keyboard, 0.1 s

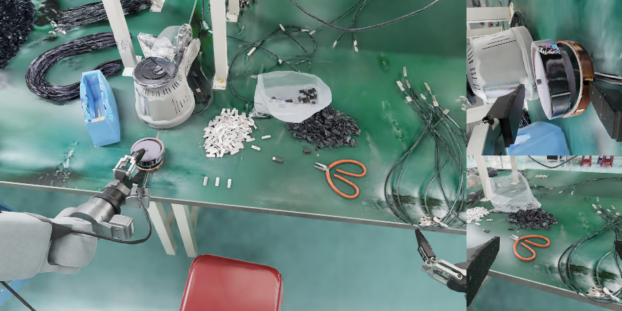R 380 642 268, -15 21 96, 99 0 16, 100. L -228 796 505, 24 39 89, -10 92 -38, 55. Camera 835, 0 84 55, 100 0 0

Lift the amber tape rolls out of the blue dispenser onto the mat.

L> r1 w1 k4 j1 z15
